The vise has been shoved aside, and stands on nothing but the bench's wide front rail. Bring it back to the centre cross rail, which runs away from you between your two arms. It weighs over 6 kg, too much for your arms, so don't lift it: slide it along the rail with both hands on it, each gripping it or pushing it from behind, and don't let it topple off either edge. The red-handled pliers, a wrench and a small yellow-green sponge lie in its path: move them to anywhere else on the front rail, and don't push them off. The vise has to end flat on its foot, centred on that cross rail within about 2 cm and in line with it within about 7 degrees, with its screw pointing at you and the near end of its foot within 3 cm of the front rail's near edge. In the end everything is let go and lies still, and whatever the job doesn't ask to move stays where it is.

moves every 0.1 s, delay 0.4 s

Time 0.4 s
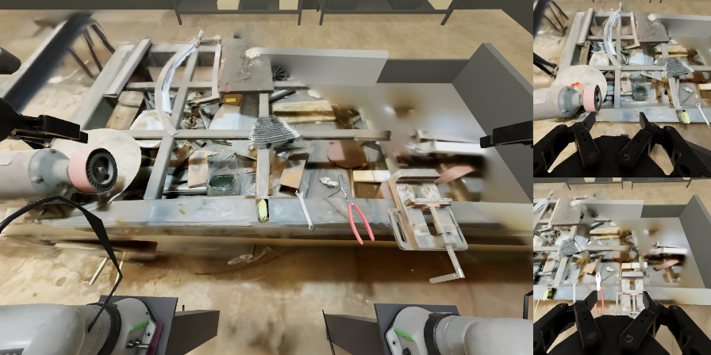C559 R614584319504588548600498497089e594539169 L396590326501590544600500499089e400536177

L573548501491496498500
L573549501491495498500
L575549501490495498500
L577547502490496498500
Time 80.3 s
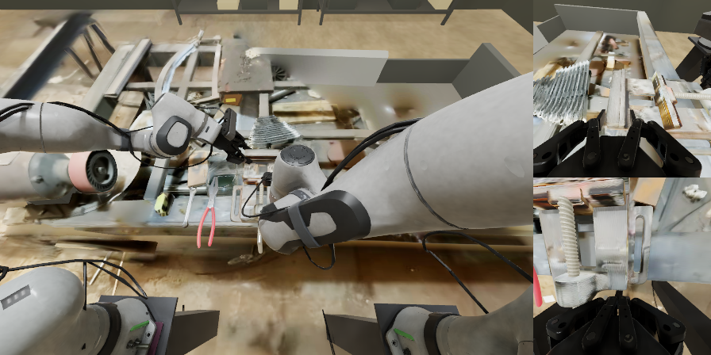C559 R505673307493599492600507501001e567520256 L481667373570572496500494400062e357571304

R513430480499503500499 L474464503
R513449481498503500499 L473458501
R512472483498503499499 L478453500
R511488485498502498499 L482450500501501503500
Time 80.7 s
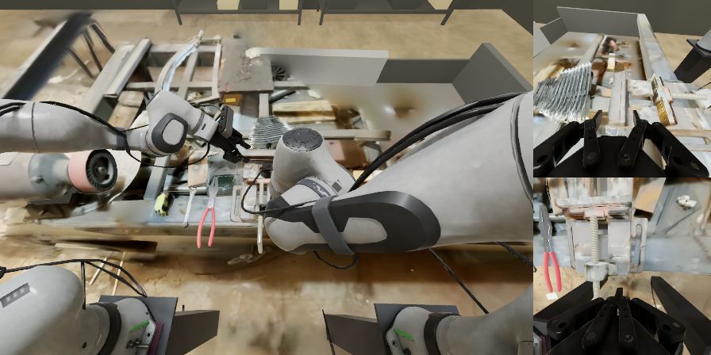C559 R505653306492599493600508501001e578514248 L478662374571571496501494400066e353569302

R509496487498502498499 L488460500501501504500
R508499488498502498499 L492470500500500504500
R506498489498502498499 L495484501500499503500
R506497489498502499499 L498493502
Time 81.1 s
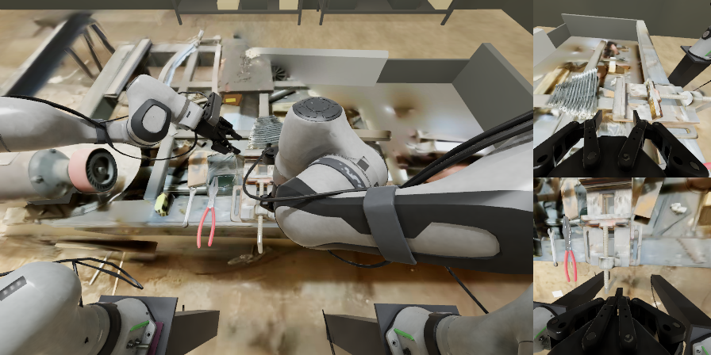C559 R506641304491599494600509501001e587511241 L471648375572570496500494400066e348565296

R504496491 L498498502
R503496493 L499499503
R502497495 L498499504
R501498498 L498499505
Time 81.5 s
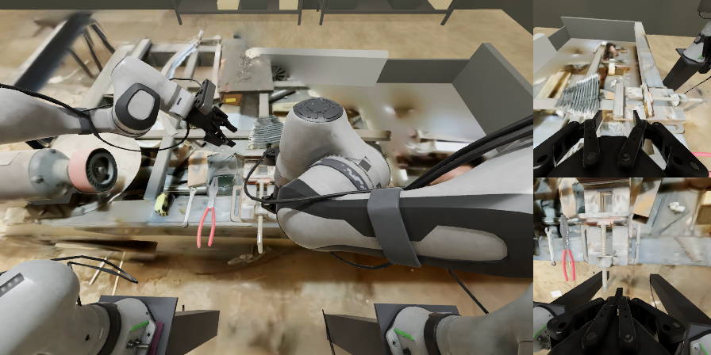C559 R507641303492599493600508500001e588511240 L470641374570571496499495400066e347560292

L498499505
L498499505
L499500505
L500500504
